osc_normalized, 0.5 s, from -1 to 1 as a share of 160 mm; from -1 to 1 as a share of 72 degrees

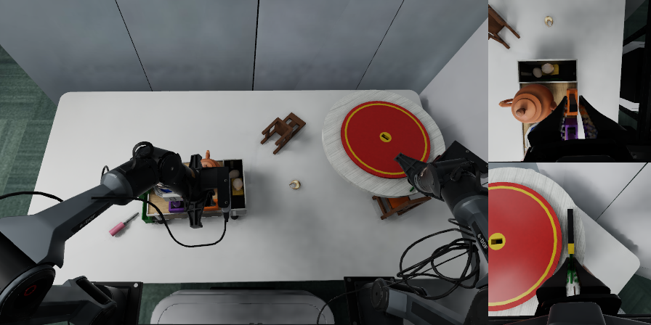R 262 -429 145, 30 -32 -90, -73 -68 0, 5. L 223 82 140, 1 -32 -95, -100 -5 0, 22. Camera 2 12 837, 41 -2 -91, -1 -100 1

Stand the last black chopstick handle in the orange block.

[0.303, 0.429, 0.296, -0.021, -0.085, 0.320, 1.00, 0.011, -0.009, 0.180, -0.007, 0.001, 0.009, 0.56]
